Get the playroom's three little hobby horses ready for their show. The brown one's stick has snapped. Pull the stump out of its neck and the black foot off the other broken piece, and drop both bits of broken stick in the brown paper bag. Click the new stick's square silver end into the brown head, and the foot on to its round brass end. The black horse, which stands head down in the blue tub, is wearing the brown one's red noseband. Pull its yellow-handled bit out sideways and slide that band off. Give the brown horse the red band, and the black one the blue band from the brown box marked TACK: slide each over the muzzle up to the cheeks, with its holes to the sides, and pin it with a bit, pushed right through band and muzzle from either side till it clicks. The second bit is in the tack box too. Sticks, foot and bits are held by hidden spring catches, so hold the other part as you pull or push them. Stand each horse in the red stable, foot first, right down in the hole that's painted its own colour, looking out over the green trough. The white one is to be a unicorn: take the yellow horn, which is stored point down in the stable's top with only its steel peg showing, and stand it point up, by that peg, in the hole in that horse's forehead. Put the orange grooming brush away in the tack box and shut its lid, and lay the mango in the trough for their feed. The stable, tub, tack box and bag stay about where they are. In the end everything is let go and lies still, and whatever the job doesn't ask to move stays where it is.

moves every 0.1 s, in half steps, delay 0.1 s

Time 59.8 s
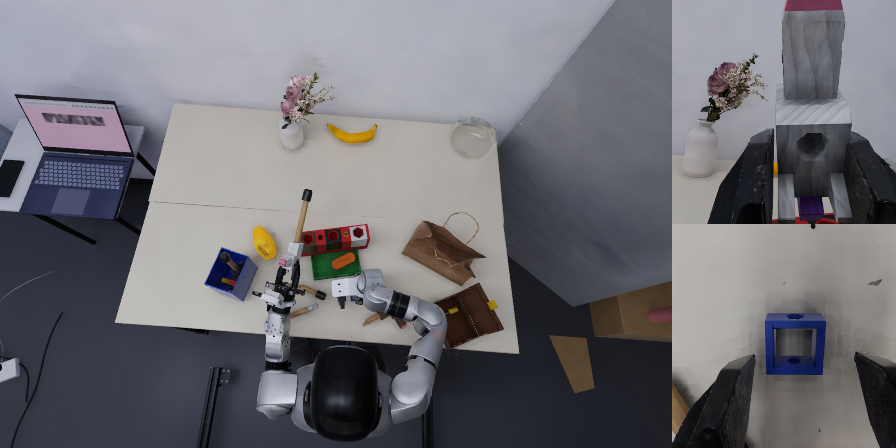C569 R520773303485599500492499600049e562723277 L474726317521458588593481468026e463758232

R580424484507496500500
R603442472509494496500
R610458464509490496500
R618482454507488493500
R619494453506484491500e568450389
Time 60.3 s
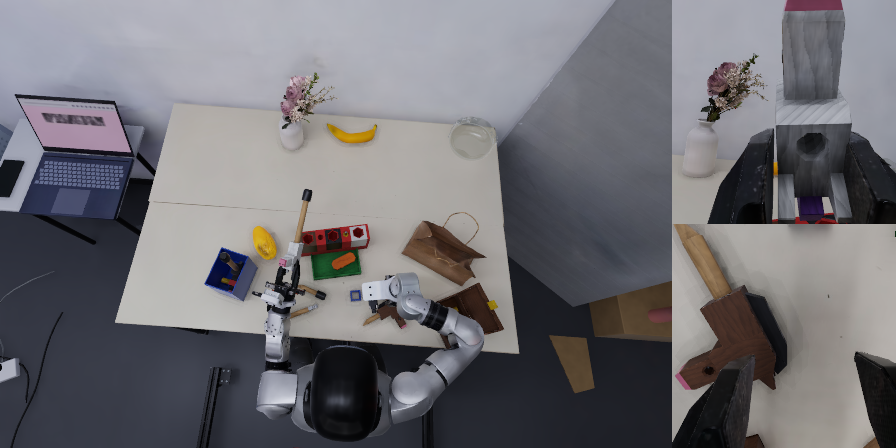C569 R545761298490599506490493599049e578712265 L474726317521458588593481468026e463758232

R619506456505482489500e548448393
R619516456503482488500
R621524462495480484500
R628520476496478478500
R618520489492478476500
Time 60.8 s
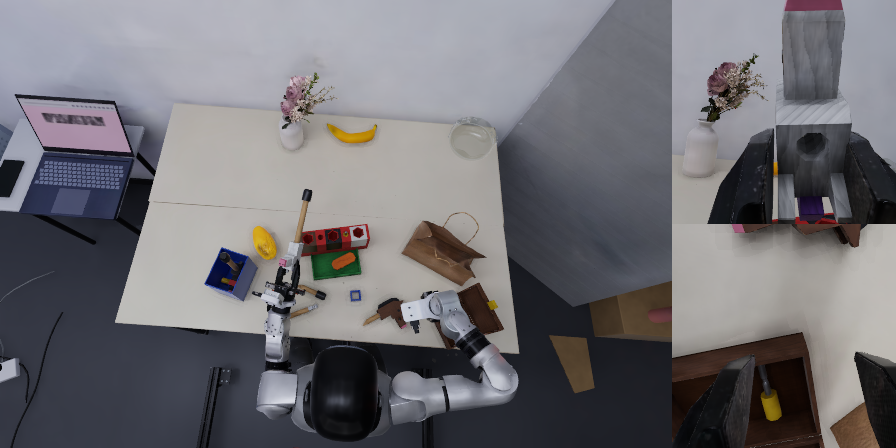C569 R572763290501600508475492597049e586703246 L474726317521458588593481468026e463758232

R609518490490482475500
R576512492490488483500
R553510491491494487500
R527506490493498493500
R517506490495502496500
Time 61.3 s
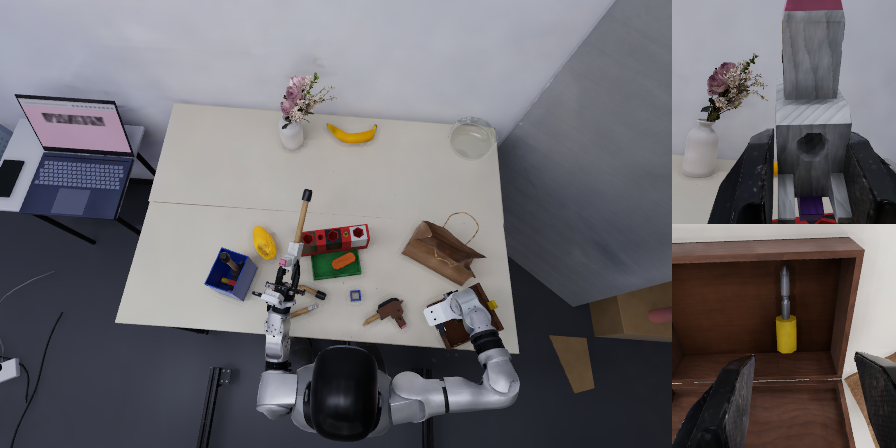C569 R586765291512599505464499593049e586703245 L474726317521458588593481468026e463758232

R510504490
R510504490
R509502491
R509502491
R509502491
R505502494
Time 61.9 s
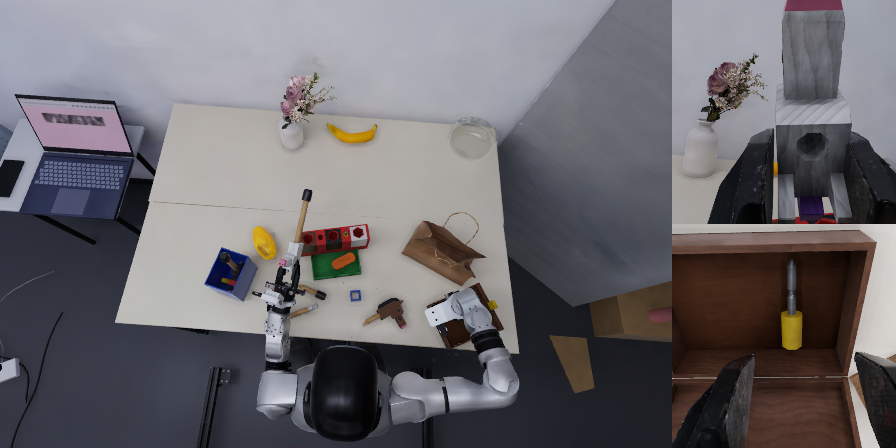C569 R587766290513599504464501593049e586703245 L474726317521458588593481468026e463758232

R503500498
hold
hold
hold
hold
